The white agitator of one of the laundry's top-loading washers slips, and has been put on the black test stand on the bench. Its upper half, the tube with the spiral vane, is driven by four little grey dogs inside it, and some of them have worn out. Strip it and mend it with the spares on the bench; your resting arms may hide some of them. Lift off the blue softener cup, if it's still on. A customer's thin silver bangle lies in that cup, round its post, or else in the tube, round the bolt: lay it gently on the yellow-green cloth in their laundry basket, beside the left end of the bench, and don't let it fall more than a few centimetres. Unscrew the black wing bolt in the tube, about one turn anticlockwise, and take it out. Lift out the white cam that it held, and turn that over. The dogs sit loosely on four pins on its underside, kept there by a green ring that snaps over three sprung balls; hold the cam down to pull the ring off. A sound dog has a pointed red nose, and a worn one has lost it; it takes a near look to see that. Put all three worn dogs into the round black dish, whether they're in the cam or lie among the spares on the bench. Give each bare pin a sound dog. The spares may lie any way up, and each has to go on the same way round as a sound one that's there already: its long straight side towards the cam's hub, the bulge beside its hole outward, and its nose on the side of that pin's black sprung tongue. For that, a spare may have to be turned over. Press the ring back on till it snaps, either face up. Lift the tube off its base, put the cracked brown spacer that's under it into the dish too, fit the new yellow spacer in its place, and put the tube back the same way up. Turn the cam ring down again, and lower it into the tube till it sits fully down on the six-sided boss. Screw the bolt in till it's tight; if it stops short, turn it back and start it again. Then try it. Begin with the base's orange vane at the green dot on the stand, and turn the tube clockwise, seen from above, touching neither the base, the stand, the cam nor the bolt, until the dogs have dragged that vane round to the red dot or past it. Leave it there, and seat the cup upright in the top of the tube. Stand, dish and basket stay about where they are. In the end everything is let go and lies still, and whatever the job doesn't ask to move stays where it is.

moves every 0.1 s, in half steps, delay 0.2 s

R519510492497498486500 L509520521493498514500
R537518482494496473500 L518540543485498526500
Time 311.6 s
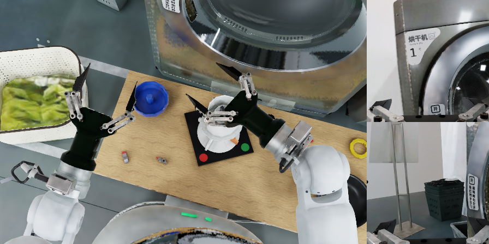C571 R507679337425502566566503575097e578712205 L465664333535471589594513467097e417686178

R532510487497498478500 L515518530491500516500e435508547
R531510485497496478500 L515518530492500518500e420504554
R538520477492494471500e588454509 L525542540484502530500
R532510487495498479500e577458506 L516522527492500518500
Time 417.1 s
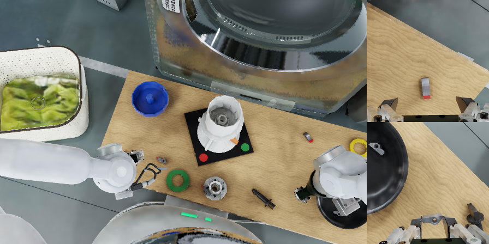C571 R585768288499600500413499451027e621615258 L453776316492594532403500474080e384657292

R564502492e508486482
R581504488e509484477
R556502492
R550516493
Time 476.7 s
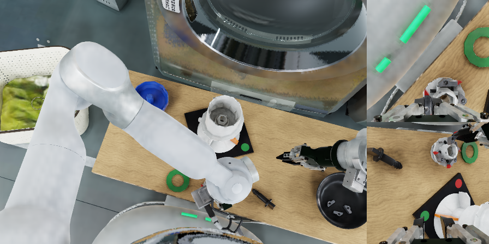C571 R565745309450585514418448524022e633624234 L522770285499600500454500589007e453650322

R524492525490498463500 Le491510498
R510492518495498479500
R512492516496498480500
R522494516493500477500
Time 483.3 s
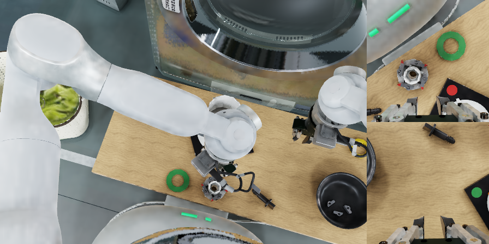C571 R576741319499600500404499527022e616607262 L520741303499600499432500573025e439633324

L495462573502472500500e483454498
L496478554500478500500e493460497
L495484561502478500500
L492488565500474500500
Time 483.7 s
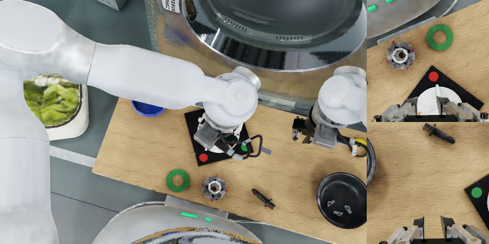C571 R576741319499600500404499527022e616607262 L519731315499600499420500560025e435625324

L491490563502476500500
L494492565502476500500
L494492567500472500500e502486500
L495494561500478500500e504482499
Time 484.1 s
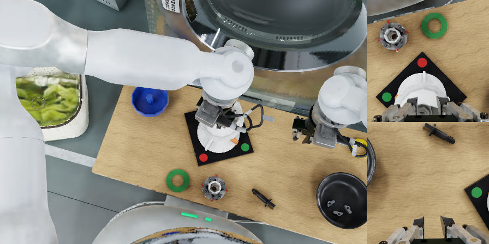C571 R576741319499600500404499527022e616607262 L517729327500600499411500546025e433622324

L495514550502482500500
L496532540500484500500
L496528528500488500500
L499530513
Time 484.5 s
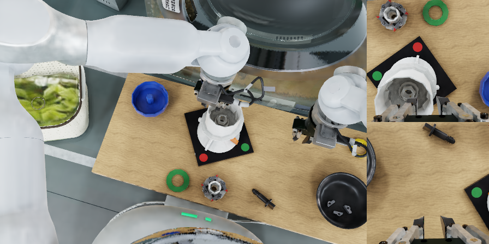C571 R576741319499600500404499527022e616607262 L516729338500600499405501532025e433620324

L501532504
L500534500
L500526502
L500522500
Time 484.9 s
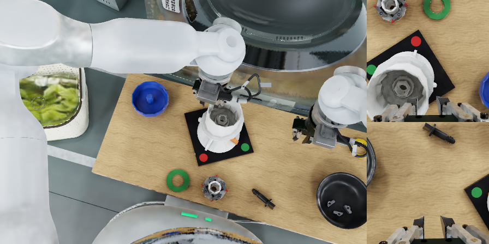C571 R576741319499600500404499527022e616607262 L516735341501600499404501529025e434624324

L500520500
L502518500500498502500
L500518500
L500518498
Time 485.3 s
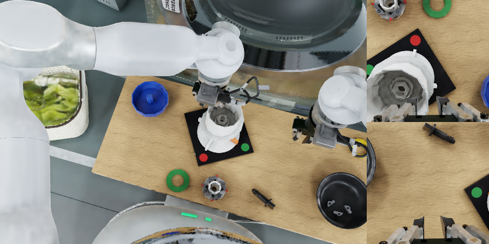C571 R576741319499600500404499527022e616607262 L516739341500600500404501529025e435626324

L498514500
L502508500
L502504500
L502504498
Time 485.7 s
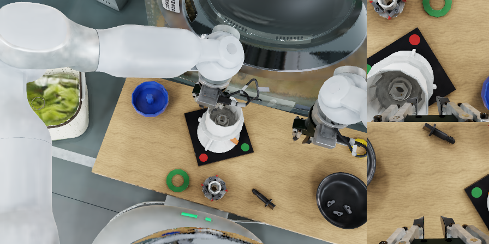C571 R576741319499600500404499527022e616607262 L515741342500600500404500528025e436627324

L502504498
hold
hold
hold
hold
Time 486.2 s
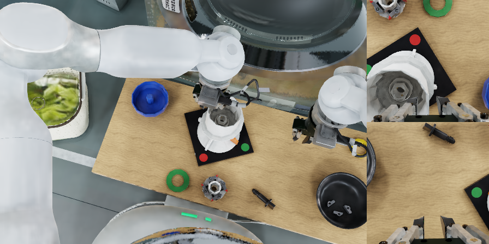C571 R576741319499600500404499527022e616607262 L516741342500600500404500528025e436627324

R500500500500500500540 L500500500500500500474
R500500500500500500540 L500500500500500500474
R500500500500500500540 L500500500500500500484
R500500500500500500524
R500500500500500500513
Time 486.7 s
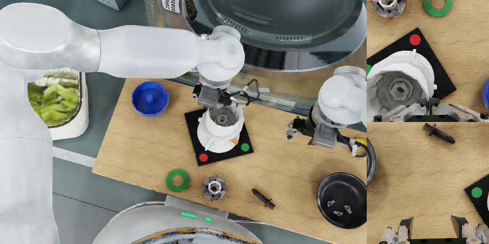C571 R576741319499600500404499527057e616607262 L516742341500600500404500528003e436628324

R500500500500500500505
hold
hold
hold
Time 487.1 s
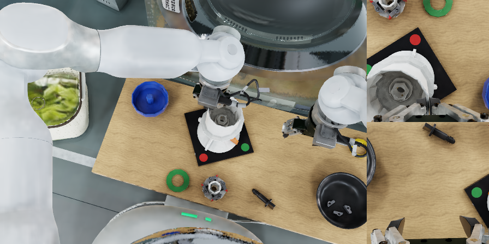C571 R577741319499600500404499527075e616607262 L516741341500600500404500528003e436627324

L500470500
L500440500
L500420502
L500448502
L495450503
L489436505
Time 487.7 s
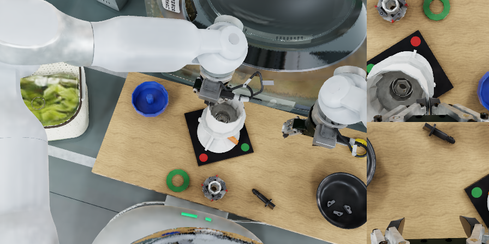C571 R577741319499600500404499527075e616607262 L516732341500600499404500528003e434622324

L490432508
R472500510 L478450511
R443500521e466498540 L461464511e464464487
R432500525 L456470514e462464486
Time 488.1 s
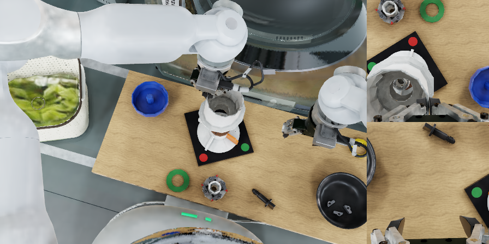C571 R576741319499600500404500527075e616607263 L513722342499600500404499528003e431616323

R434502527 L448484514
R434502527 L437498512
R432500527 L431506513
R432500527 L435508512
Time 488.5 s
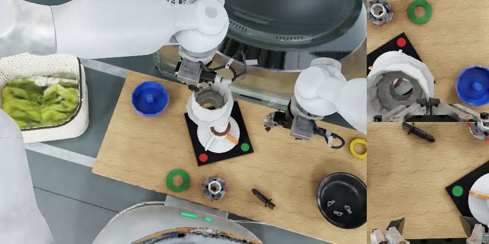C571 R564741324499600500404500527075e608607271 L503718345499600500404500528003e422612320

R432500525 L435510510
R432500525e465522534 L430510509
R459500517e482520518 L460504505
R455500518 L462506506
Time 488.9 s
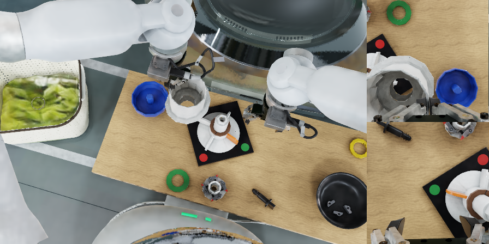C571 R551741329500600500404500527075e600609278 L489720347499600500404499528003e411613316

R445500522 L448510507
R435500522 L434514508
R456500516e483526516 L460510503
R466500514e490530512 L472506502
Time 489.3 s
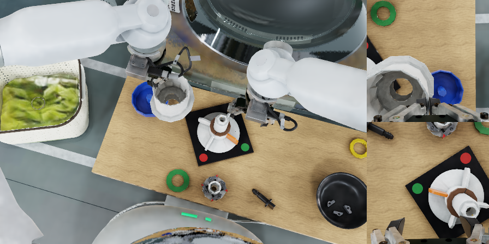C571 R541741333500600500404500527075e595612283 L478723349499600500404499528003e403615312

R466500514 L470504503
R467498516 L468506503e481492486
R472500510 L476504501e488490490
R477502507e497526507 L480500504
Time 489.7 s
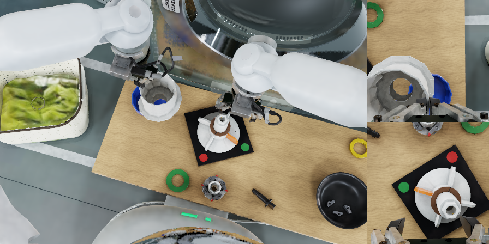C571 R534741336500600500404500527075e592616286 L470725350499600500404500528003e398616309

R483502506e503530503 L485498505
R482500504 L488500503
R487498507 L488500503
R487500505 L486500503
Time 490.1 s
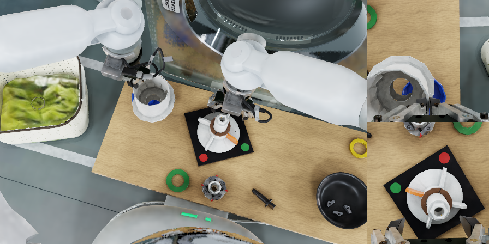C571 R530741337500600500404500527075e590619287 L466726350499600500404499528003e396615308

R484500503e498524502 L488500503e497486495
R490500502e502522502 L494500501e502484498
R492500502 L497496503
L503494503
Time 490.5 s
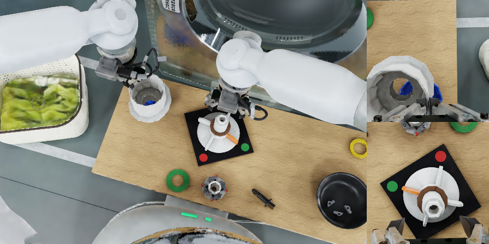C571 R528741338500600500404500526075e589621288 L464727350500600499404500528003e394615307

L503494503
L503494503
L503496503
L502496502
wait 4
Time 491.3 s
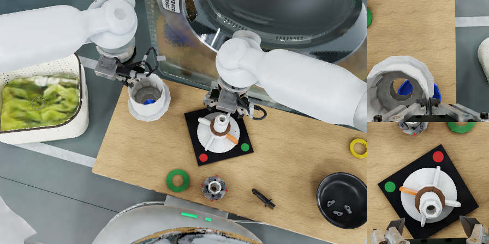C571 R527741338499600500404500527075e589623288 L464726351500600500404500528003e394614307

R500530500
R500560500
R499560496
R497558497e497556503
R498558500e498562498
R495556495
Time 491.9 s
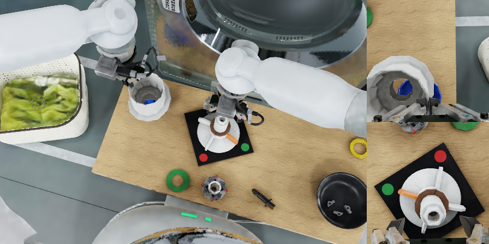C571 R528751338500600500404500527075e588629289 L464726351500600500404500528003e394614307

R498528502
R497522503
R496526501e499536496
R497530497e499542494
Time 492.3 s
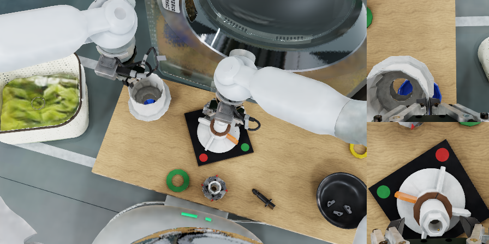C571 R528759338499600500404499527075e588637288 L464726351500600500404500528003e394614307

R495522497
R498514502
R498514500
R496516499
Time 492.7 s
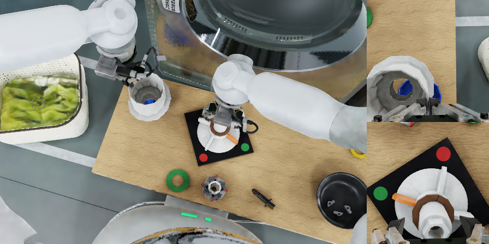C571 R528764338500600500404500527075e587643288 L464726351500600500404500528003e394614307

R496516499e499528494
R495516497e501532494
R495508497
hold
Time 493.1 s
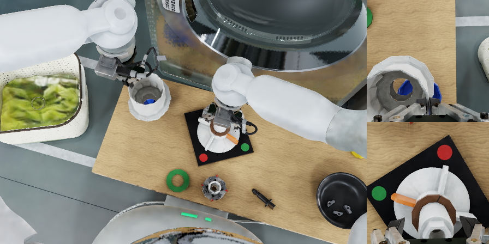C571 R528768338500600500404500527075e587646287 L464726351500600500404500528003e394614307

hold
hold
R500500500500498498492
R500500500500500498492
R498500500500500500484
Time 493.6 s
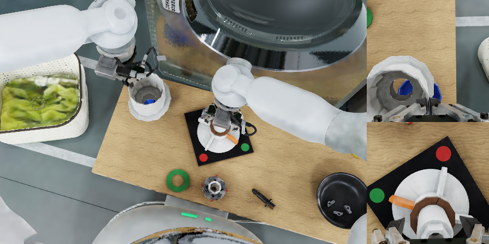C571 R527768338500600500404500527075e587648287 L464726351500600500404500528003e394614306

R496500501500500500484
R498500500500500500485
R500500500500500500489
R500500500500500500492
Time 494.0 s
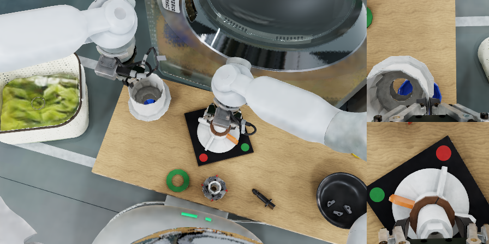C571 R527768338500600500404500527062e587648287 L464726351500600500404500528003e394614306

R500500500500500500492
R500454500
R500408500
R504388499
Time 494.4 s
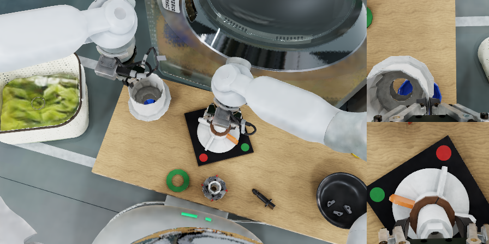C571 R527767338500600500404500527062e588647287 L464726351500600500404500528003e394614306

R507394496e540458485
R529424483e550470475
R542448476
R563482468
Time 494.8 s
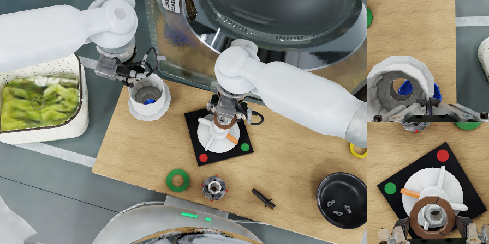C571 R529747338501600500404501527062e594638285 L464726351500600500404500528003e394614306

R566502465
R568514463
R566514463
R566514463
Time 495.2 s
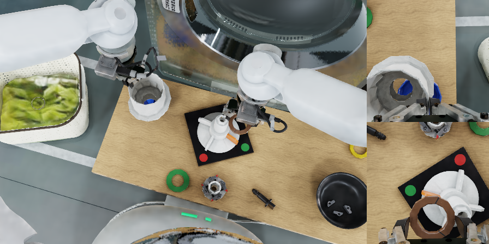C571 R540744332500600500404500527062e604635278 L464726351500600500404500528003e394614306

R566514463
R542510476
R542512476
R549514471
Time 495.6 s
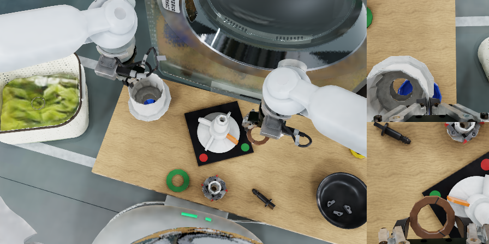C571 R552747325500600500404500527062e613634270 L464726351500600500404500528003e394614306

R568520463
R541514475
R541514475
R549518471
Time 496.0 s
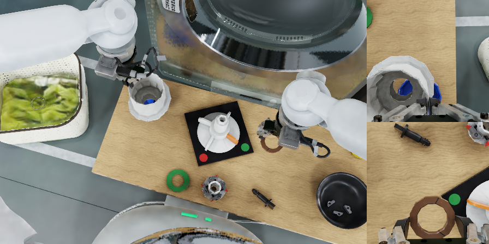C571 R562750320500600500404500527062e619634262 L464726351500600500404500528003e394614306

R565524461
R541516471
R539514473
R549518471
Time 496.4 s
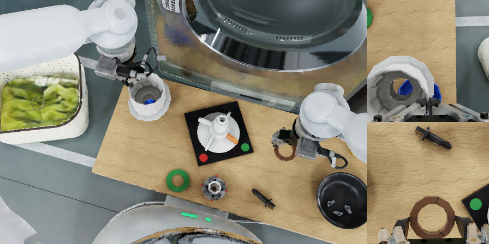C571 R572753315500600500404500527062e624635255 L464726351500600500404500528003e394614306

R565524461
R541516473
R541514473
R551518470
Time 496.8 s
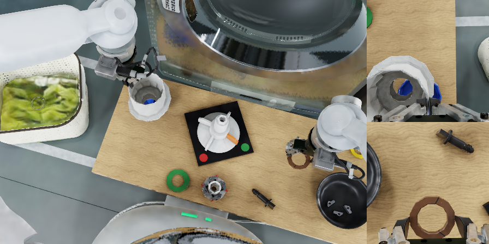C571 R582756310500600500404500527062e628635247 L464726351500600500404500528003e394614306

R565524461
R541514473
R543514474
R551518472
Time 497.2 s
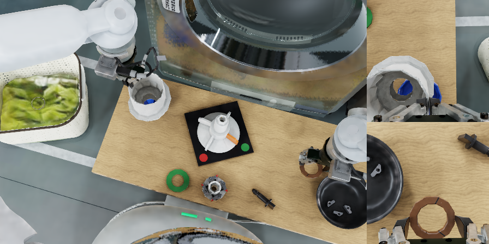C571 R591760305500600500404500526062e632635240 L464726351500600500404500528003e394614306

R567524461
R545514474
R543514474e506486482
R551520472e505484478
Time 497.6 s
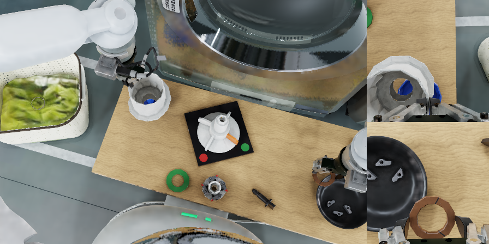C571 R601763299500600500404500526062e634635233 L464726351500600500404500528003e394614306

R571524462
R545516472
R538524477
R536538478
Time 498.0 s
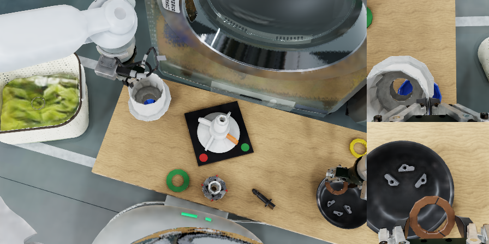C571 R610767294500600500404500526062e635633229 L464726351500600500404500528003e394614306

R545540474e498498502
R529538483e498498517
R515536493
R503532497
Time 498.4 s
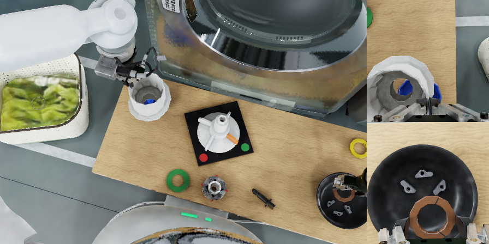C571 R617773290499600500404499527062e635634228 L464726351500600500404500528003e394614306

R504526499
R504520499
R502516500e495496522
R502516500e495494522
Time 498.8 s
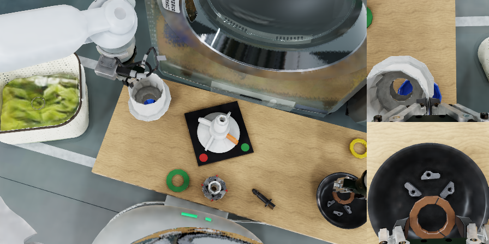C571 R619779290500600500404500527062e634635231 L464726351500600500404500528003e394614306

R504514499
R502514500
R500512500
R500508500
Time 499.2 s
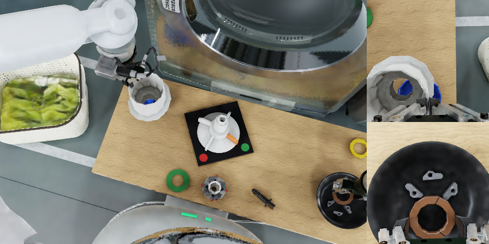C571 R619782290500600500404500527062e633635234 L464726351500600500404500528003e394614306

hold
hold
hold
R500500500500500500515
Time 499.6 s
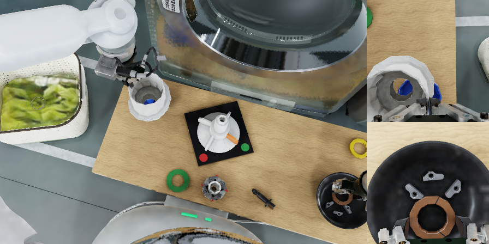C571 R619783289500600500404500527062e633636235 L464726351500600500404500528003e394614306

R500500500500500500515
R500500500500500500512
hold
hold
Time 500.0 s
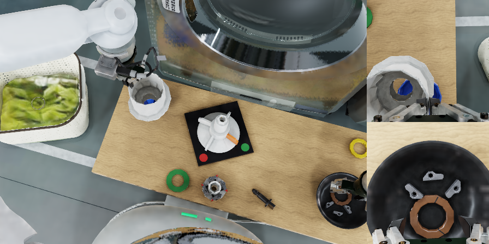C571 R619783290500600500404500527074e633636235 L464726351500600500404500528003e394614306

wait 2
R500474500
R500450500
R502452508
R505468511
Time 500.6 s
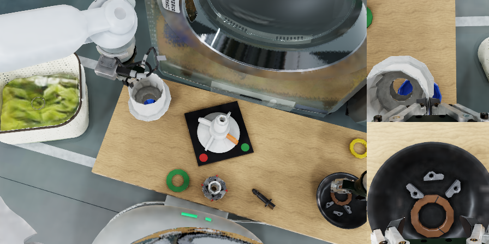C571 R619780290500600499404500527075e633635234 L464726351500600500404500528003e394614306

R516472533
R527470556e490478537
R520478547e490476537
R522494544
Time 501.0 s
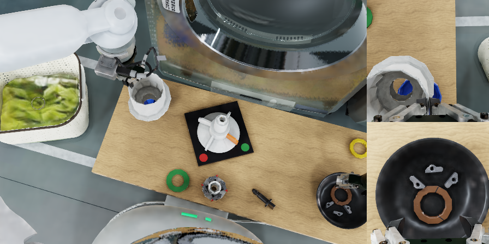C571 R621774293499600499404500527075e634632233 L464726351500600500404500528003e394614306

R525508550
R533504566
R532506569
R532508569e466504571
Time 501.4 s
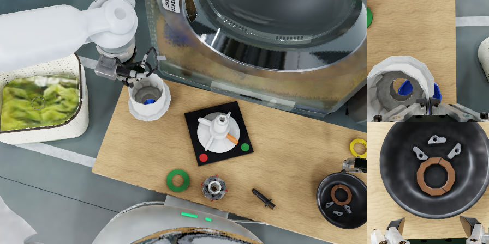C571 R626773304500600499404500527075e631630242 L464726351500600500404500528003e394614306

R530508563e462502570
R525504540
R519506531
R514510526
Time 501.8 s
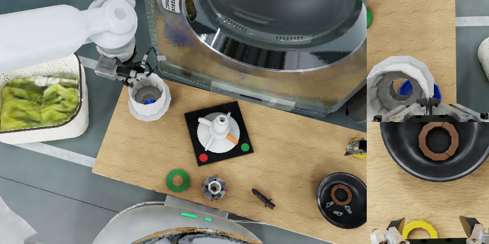C571 R631774316499600500404499527075e625632254 L464726351500600500404500528003e394614306

R515506530e472502541
R512504526e472496541
R514504519
R512502516
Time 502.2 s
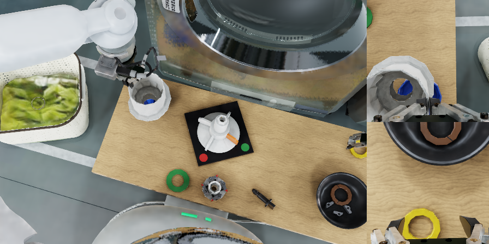C571 R633776321499600500404499527075e621634260 L464726351500600500404500528003e394614306

R507504513
R507504513e479498525
R507502513e475496528
R510500510
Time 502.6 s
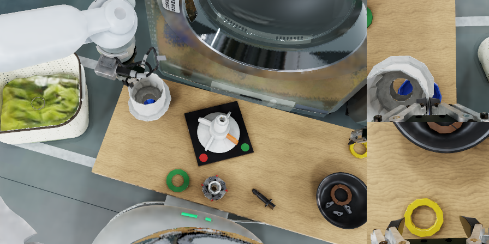C571 R635777325499600500404499527075e618635264 L464726351500600500404500528003e394614306

R508498508
hold
hold
hold
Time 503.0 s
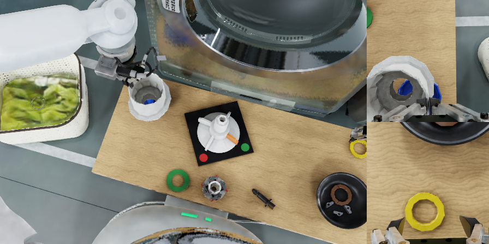C571 R636777327500600500404500527075e615635268 L464726351500600500404500528003e394614306

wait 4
R506514499500496500500
R512524499500494500500
R518526500500494500500
R513514505
R509512504e482504518
